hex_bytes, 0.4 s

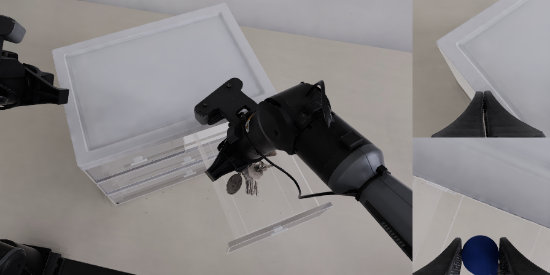R 51 523 238, -20 95 24, 74 -1 67, 31. L -253 426 314, 20 77 61, 95 -1 -31, 0. Camera 708, 0 89 45, 100 0 0

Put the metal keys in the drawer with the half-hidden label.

7FA80C80B7F9800804FFF800800800800800800FFF
